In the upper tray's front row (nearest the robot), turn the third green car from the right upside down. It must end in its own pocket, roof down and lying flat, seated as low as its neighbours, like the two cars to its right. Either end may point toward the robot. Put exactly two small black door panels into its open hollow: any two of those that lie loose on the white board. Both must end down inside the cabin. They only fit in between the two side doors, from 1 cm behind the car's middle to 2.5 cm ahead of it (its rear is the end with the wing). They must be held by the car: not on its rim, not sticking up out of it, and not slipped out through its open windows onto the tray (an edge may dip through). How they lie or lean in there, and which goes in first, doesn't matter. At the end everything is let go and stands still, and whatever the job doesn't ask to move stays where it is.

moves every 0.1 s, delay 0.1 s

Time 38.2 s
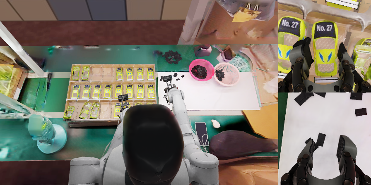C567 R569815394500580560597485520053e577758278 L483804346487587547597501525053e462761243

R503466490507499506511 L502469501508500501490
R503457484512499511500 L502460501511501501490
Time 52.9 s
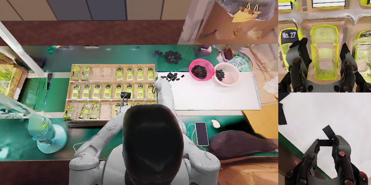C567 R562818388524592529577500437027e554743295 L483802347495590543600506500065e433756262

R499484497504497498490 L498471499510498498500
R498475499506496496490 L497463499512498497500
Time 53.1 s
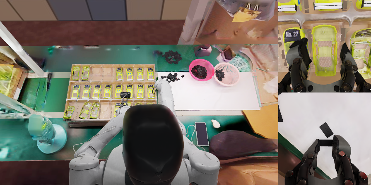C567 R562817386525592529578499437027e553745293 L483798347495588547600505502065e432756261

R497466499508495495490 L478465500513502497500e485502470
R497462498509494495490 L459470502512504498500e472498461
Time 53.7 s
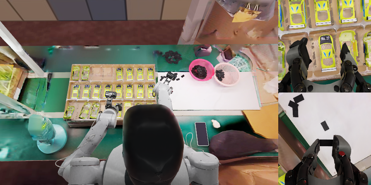C567 R562799383529585545584499446027e553754280 L461782348506575566600499492065e414751242

R499480500505498498490 L442487502507505501500
R499484501503499498490 L451489502506504501500
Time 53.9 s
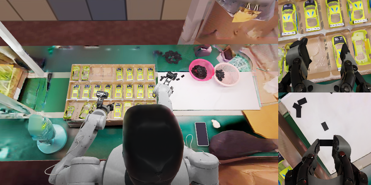C567 R562795383530583548586499448027e553756278 L449778349510571570599500487065e407746235

R499489502 L466494500503502501500
R499492504 L475496500502500501500
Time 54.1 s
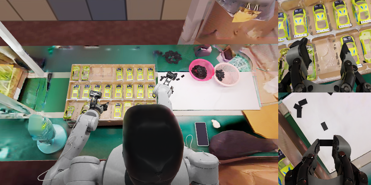C567 R562794382530582549586499449027e553756277 L441776349512568572599500484065e403742231

R499494503 L489498500
R499494503 L494500500
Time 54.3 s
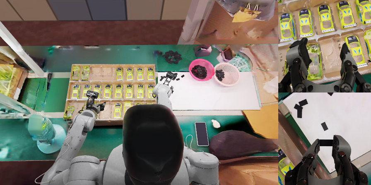C567 R562793382530582549586499449027e553756277 L437775349512567573599501483065e402741229

R499495503
R499494503
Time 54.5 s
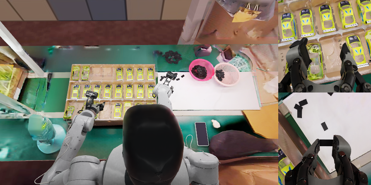C567 R562793382530582549586499449027e553756277 L437776349512567573599501483065e402741228

R499495503
R499497502
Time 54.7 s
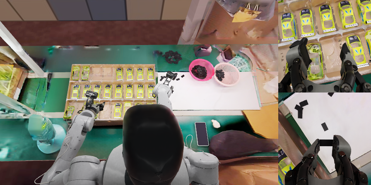C567 R562793382531582549586499449027e553756277 L437776349512567573599501483065e402741228

R499498502
hold
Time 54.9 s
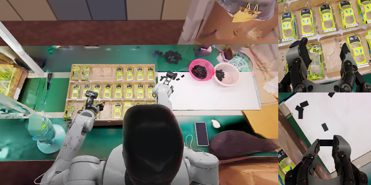C567 R562792383531581550586499449027e553756277 L437776349512567573599501483065e402740228

hold
hold
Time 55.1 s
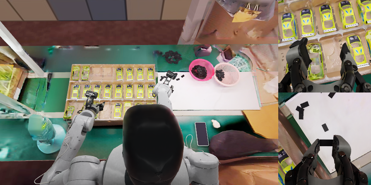C567 R562792383531581550586499449027e553756278 L436776349511567573599501483065e402740228

hold
R496495496502497500490
R491489493504494499490
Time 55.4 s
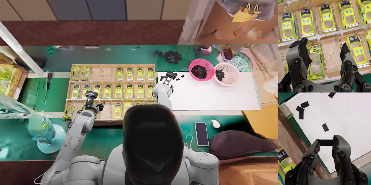C567 R562792383530581551586499449027e553756277 L436776349511567573599501483065e402740228

R481483486505490498490
R474479481506487498490
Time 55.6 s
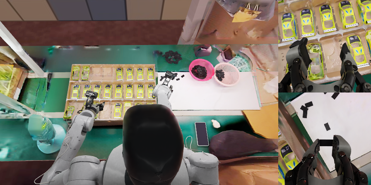C567 R559789382528579555589500454027e553758274 L436776349511567573599501483065e402740228

R458484473504483499490
R446492468501480499490
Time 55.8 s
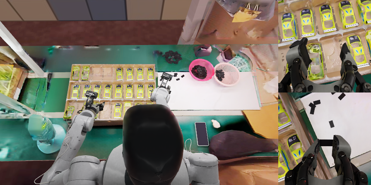C567 R553784378523576561593501464027e553760268 L436776349511567573599501483065e402740228

R437498466498479500490e501507476
R435500466497479500490e501504482
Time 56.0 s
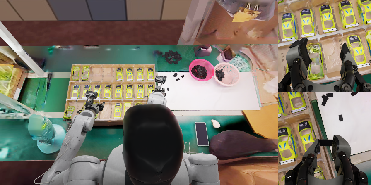C567 R541783372514576563598500478027e552761263 L436776349511567573599501483065e402740228

R435501466497479500490
R434502466497479500490
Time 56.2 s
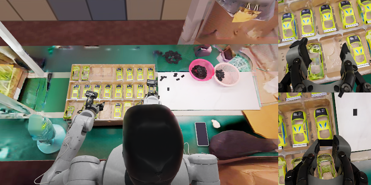C567 R528783366505577563600499493027e552762260 L436776349511567573599501483065e402740228

R433501466497479501490
R433501466496479501490
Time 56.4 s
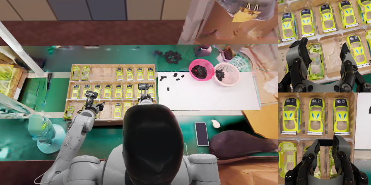C567 R515783360496579562600499508027e551762257 L436776349511567573599501483065e402740228

R441504469495483500490
R448508473493486500490e491496507
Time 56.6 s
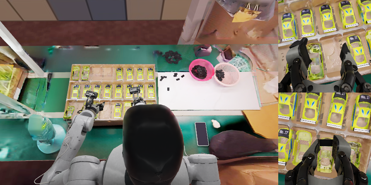C567 R502783354487580558598500522027e549761256 L436776349511567573599501483065e402740228

R471506485495492500490e502499512 Le500500500
R484510492492500500490
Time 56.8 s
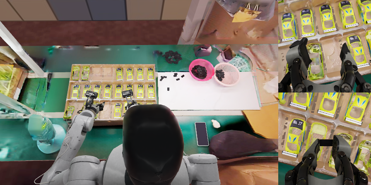C567 R493785349482583553595502530027e547761257 L436776349511567573599501483065e402740228

R486520491487504499490
R485518492488503500490
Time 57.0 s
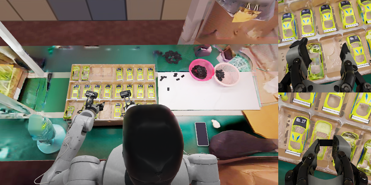C567 R490788347483586548596503529027e546760260 L436776349511567573599501483065e402740228

R491512496492502500490e497495514
R497506498496502500490e503499511
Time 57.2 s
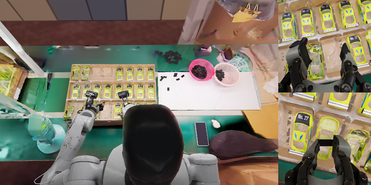C567 R487791345483590541596506527027e543758262 L436776349511567573599501483065e402740228

R501502501
hold
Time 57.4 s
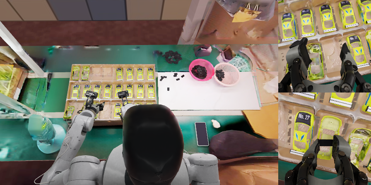C567 R487792345484590539596506526027e544758264 L436776349511567573599501483065e402740228

R502502500
R502502500
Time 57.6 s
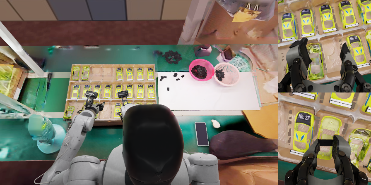C567 R487792345484590540596506526027e544758264 L436776349511567573599501483065e402740228

R502501500
hold
hold
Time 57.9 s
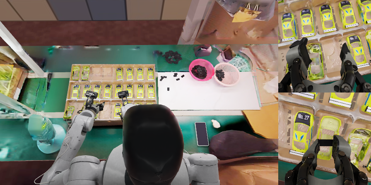C567 R487792345484591539596506526027e544758264 L436776349511567573599501483065e402740228

hold
R500505501
R500510502
R500512501
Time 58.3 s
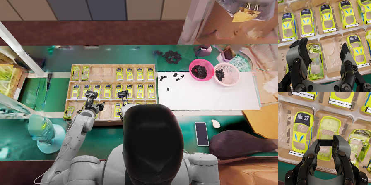C567 R487793346484590540596506526027e544758264 L436776349511567573599501483065e402740228

R501512499e510502506
R500507499e510502506
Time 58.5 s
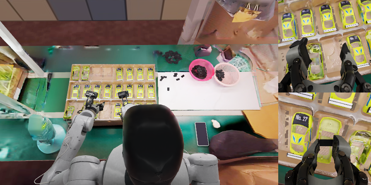C567 R487795345484590539597506525027e545758264 L436776349511567573599501483065e402740228

R502503502
R500500501500499500514
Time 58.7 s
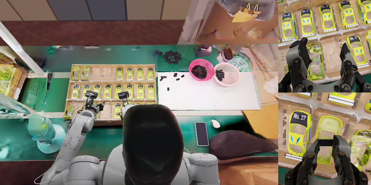C567 R487796345484591539597506525027e546758265 L436776349511567573599501483065e402740228

R500500500500499500508
R500500500500500500506
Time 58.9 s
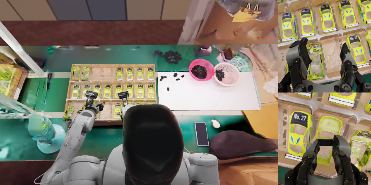C567 R487796345484591539596506526032e546758265 L436776349511567573599501483065e402740228

hold
hold
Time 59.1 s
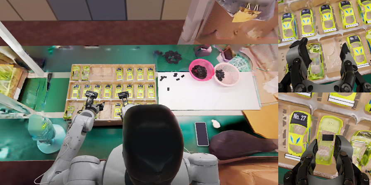C567 R487796346484591539596506526035e547758265 L436776349511567573599501483065e402740228

hold
R501491501504498500500
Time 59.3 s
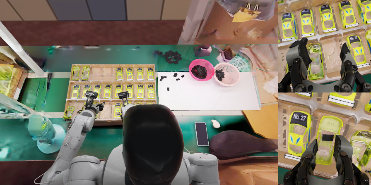C567 R487796346484591539596506526035e547758265 L436776349511567573599501483065e402740228

R503482503508497501500
R512471507514497501491
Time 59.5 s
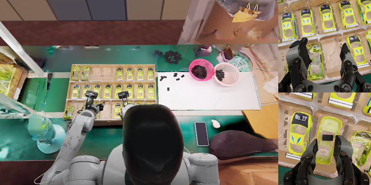C567 R487794346483589542596505527035e548759265 L436776349511567573599501483065e402740228

R520464510518496501491
R542474519514500501494
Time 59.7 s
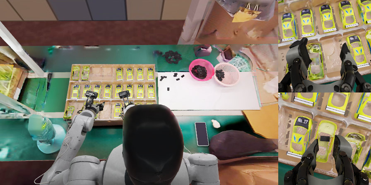C567 R490787348481584551595503530029e551761264 L436776349511567573599501483065e402740228

R562488526508504500500
R576498533505508499500
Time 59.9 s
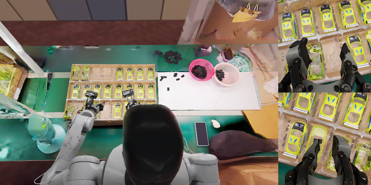C567 R498782352480579558595501531026e558762263 L436776349511567573599501483065e402740228

R577499533504509500500
R578501533503509500500
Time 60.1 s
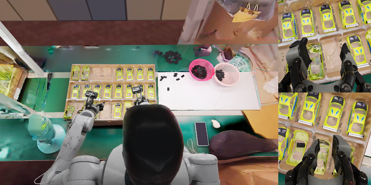C567 R512781359483577562597501526026e565764263 L436776349511567573599501483065e402740228

R578501533503508500500
R578501533503508499500
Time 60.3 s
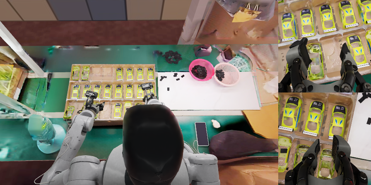C567 R527782365486575564598501520026e571764263 L436776349511567573599501483065e402740228

R578500533503509499500e521498505
R575505534500510499500e516496511
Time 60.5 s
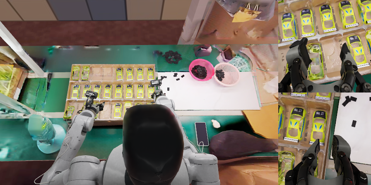C567 R542782372490574567599500515026e576764264 L436776349511567573599501483065e402740228

R572511534498510500500
R550529529490510500500
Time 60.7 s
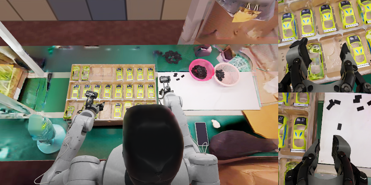C567 R556783378494574567600500509026e579763266 L436776349511567573599501483065e402740228

R531546523483511499500
R509548517481509500500
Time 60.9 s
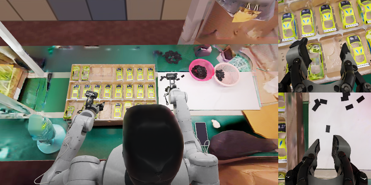C567 R566790383499580560600500502026e580761272 L436776349511567573599501483065e402740228

R500543514483508500500
R496530509488505500500
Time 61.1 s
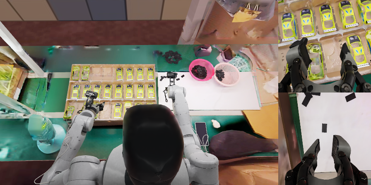C567 R568800386503587549600499495026e577757279 L436776349511567573599501483065e402740228

R496520506492503500500
R499508504496501500500
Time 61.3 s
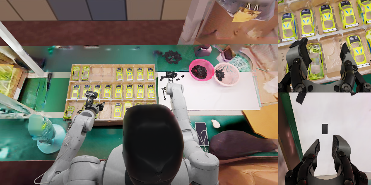C567 R567806388505591542600499492026e575755284 L436776349511567573599501483065e402740228

R499502501
hold
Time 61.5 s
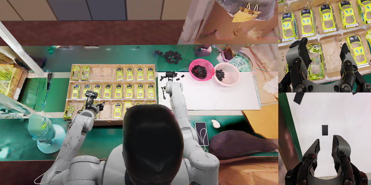C567 R567807388505591540600498491026e574754286 L436776349511567573599501483065e402740228

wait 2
R499509503499501501500
R500517507498501501500
